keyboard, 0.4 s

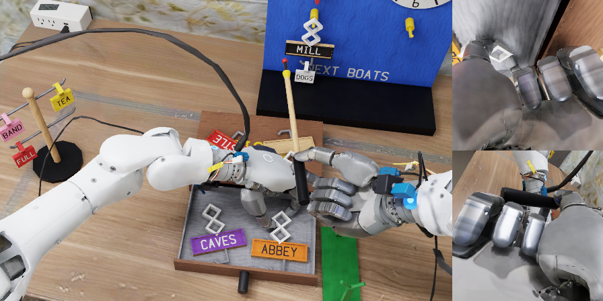R 107 630 457, -88 -4 48, 8 -99 7, 13, tips -39 -149 230, -39 -171 232, -15 -140 134, 6 -140 130, 26 -146 123. L 100 865 491, 14 97 -18, 77 1 64, 24, tips -40 154 224, -41 190 225, -16 156 126, 5 157 121, 24 162 112. Camera 883, 0 80 60, 100 0 0

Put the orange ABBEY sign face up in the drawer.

R> x13 L> z13 thumb -1 -1 0
